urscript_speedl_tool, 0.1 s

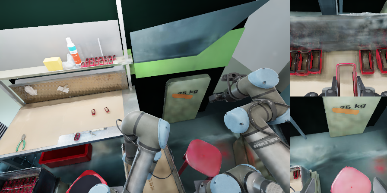R 403 561 514, -1 87 49, 100 -1 5, 88. L 2 1120 471, -13 87 48, 97 1 25, 30. Camera 987, -2 71 71, 100 3 0

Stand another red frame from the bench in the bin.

speedl(in_tool([0.000, 0.000, 0.000, 0.00, 0.00, 0.00]), a=5) # right
rq_move(0) # right
speedl(in_tool([0.014, 0.004, 0.037, 0.00, 0.00, 0.00]), a=5) # left
rq_move(219) # left
